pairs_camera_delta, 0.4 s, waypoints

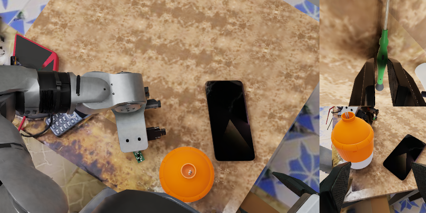R 153 134 596, -63 -49 60, 71 -67 21, 70. L -59 5 769, -3 14 99, -99 15 -6, 13. Camera 754, 0 -28 -96

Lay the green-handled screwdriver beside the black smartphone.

R: position x=+0 y=+0 z=+0 rotation rx=-0.1 ry=+0.0 rz=+0.0 grip=-1 | L: position x=+8 y=-15 z=-22 rotation rx=+0.3 ry=-0.3 rz=-0.3 grip=-13
